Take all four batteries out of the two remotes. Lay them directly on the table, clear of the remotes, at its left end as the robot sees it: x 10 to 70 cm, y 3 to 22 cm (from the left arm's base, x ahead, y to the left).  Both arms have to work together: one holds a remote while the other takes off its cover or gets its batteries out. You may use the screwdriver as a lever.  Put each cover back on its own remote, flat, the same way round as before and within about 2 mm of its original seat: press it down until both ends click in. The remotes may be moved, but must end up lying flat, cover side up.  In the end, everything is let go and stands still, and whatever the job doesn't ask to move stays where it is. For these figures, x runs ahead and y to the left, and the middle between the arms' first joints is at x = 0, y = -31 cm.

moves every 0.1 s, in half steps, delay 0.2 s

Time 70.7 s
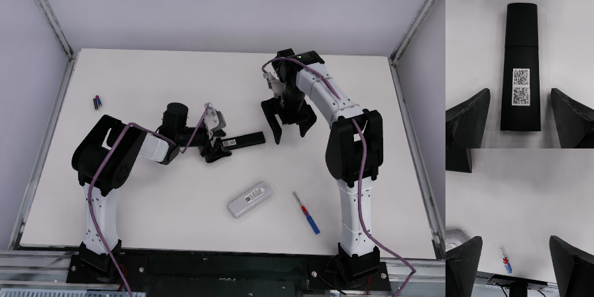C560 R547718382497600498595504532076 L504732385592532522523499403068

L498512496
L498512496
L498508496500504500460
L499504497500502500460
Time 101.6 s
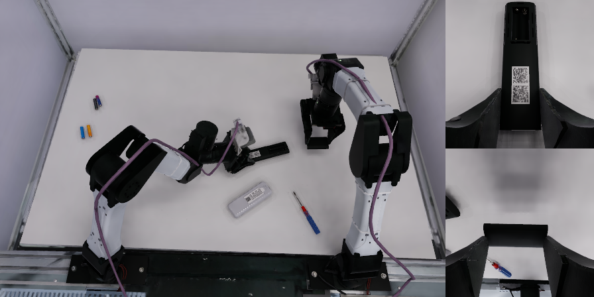C560 R566722381497600498600503502062 L521731374590534527527503404040

R427500504500480500490 L521510490496510495490
R432502500498480499490 L521506490496510495490
R439504497497482498490 L520506489496510495490
R447502496496484499490 L520506489496510495490
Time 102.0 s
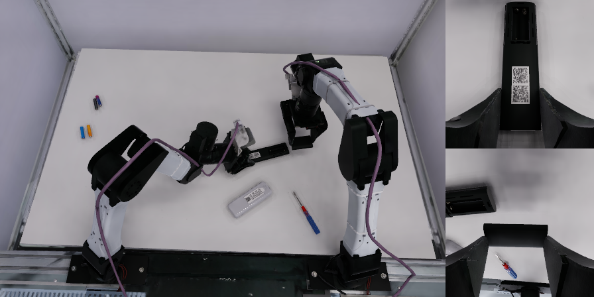C560 R555722381497600500599503515062 L521732374590534526527502404040

R465512495496490499490 L520506489496510495490
R479518495 L518506491496510495490
R487524494 L511504491497508498490
R488528492 L506506492
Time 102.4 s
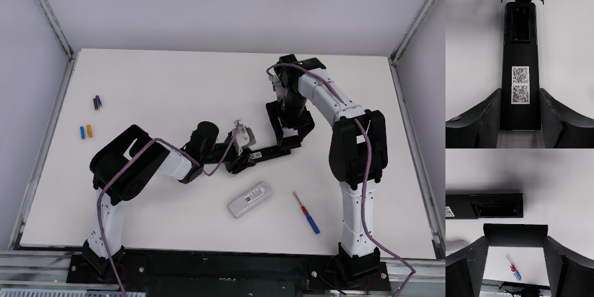C560 R547722381497600500597503522062 L523732374591532525526501403040

R488528492 L500506493
R487532494 L498506496
R488532497 L497506498
R488536497 L496506499
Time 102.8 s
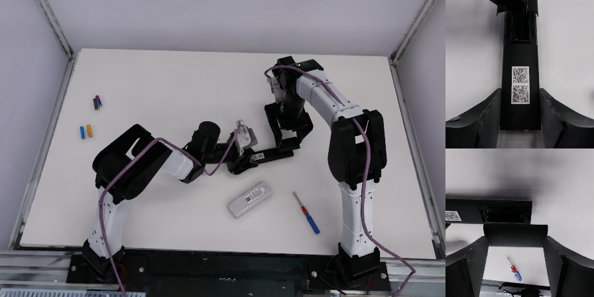C560 R546723380497600499597503523062 L524732373593531522523501403040

R489534495 L496506499
R489528495 L496506499
R491522499 L496506499
R491518499 L497506501
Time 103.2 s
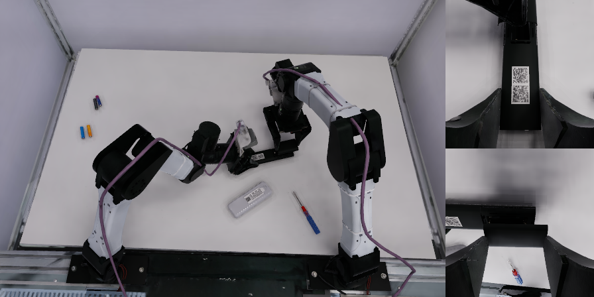C560 R546726380497600499597503523062 L524732373593531521522500403040

R494518498 L497506501
R495516497 L497506501
R495516497 L497504501
R495510497 L497504501
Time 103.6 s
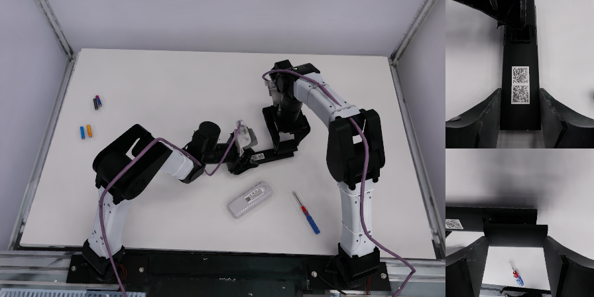C560 R545726380497600499597503523062 L524732373593531521522500403040

R498504499 L497504501
L497506501
L497504501
L497504501
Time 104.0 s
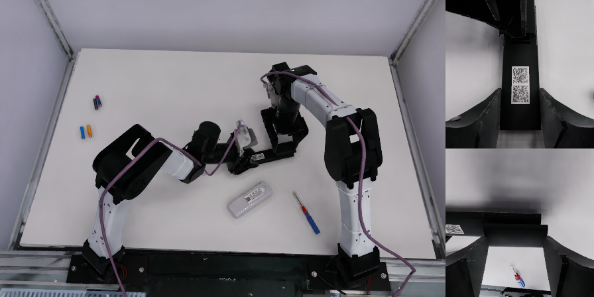C560 R544728380497600498597503523062 L524732373593531521522500403040

L498504499
L498504499
R499502497 L498504499
R498504496 L496504499
R496506495 L497504501
R495506494 L498504499
R492504497 L498504499
R494502498 L498504499
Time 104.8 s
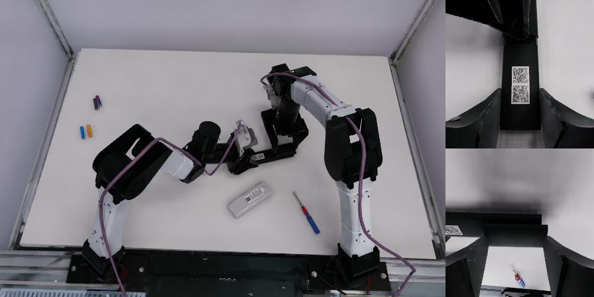C560 R544729379498600497597503523062 L524732373593531521522500403040

R494498501 L497504501
R496496502 L498504499
R496496502 L498504499
R497496501 L498504499
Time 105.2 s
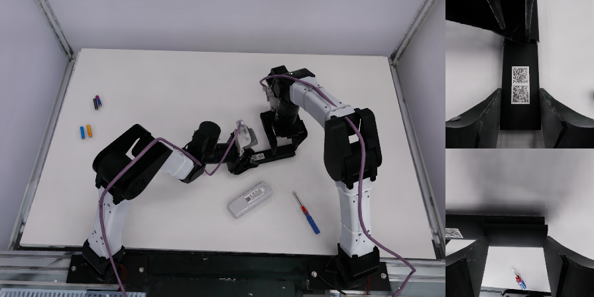C560 R544730378498600497597503523062 L524732373593531521522500403040

R497496501 L498504499
R497496501 L498504499
R499494502 L498504499
R500494500 L497504501
R500494500 L498504499
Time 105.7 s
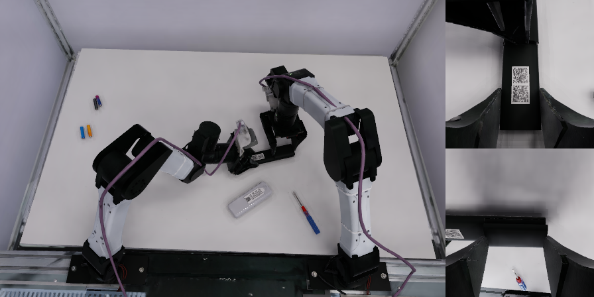C560 R544731379498600497597503523062 L524732373593531521522500403040

R500494500 L498502499
R500494500
R500496500
R500494500
R500498500
R500502500
R499504502
R499506502
R500510500500502500490
R502516501
R503520499
R503518499
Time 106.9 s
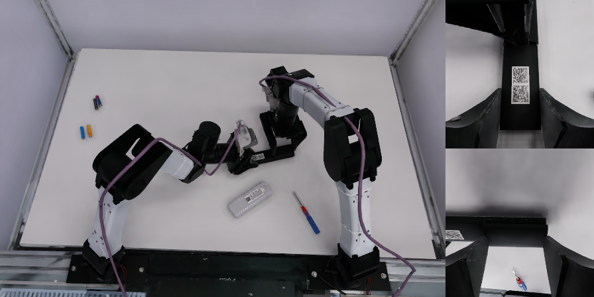C560 R544731379497600498597503522062 L524732373592532521523500403040

R503516499
R503516499
R503516499
R503516499
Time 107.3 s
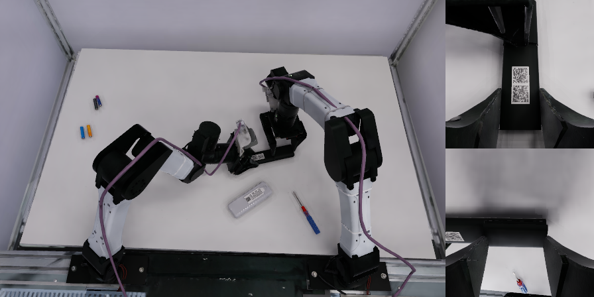C560 R544731379497600498597503522062 L524732373592532521523500403040

R503516499
R503516499
R501514498
R501510498
R503510499
R501510498
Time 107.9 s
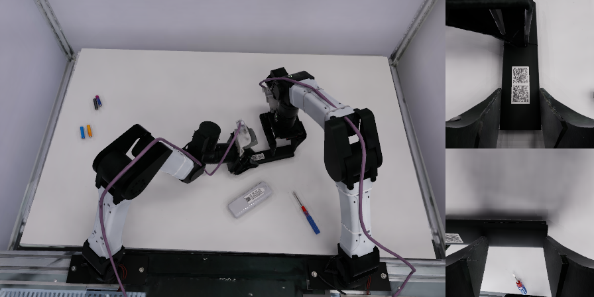C560 R544732379497600499597503523062 L524732373592532521523500403040

R501510498
R501510498
R501510498
R501510498
R501510498
R501510498
R501510498
R500504500498500499515 L498500499500500500523
R500500500498500499515 L500498500500500500523
R500492500498500499513 L500494500500500500527
R500484500 L501490498500502500509
R500458500 L502446497500502500505
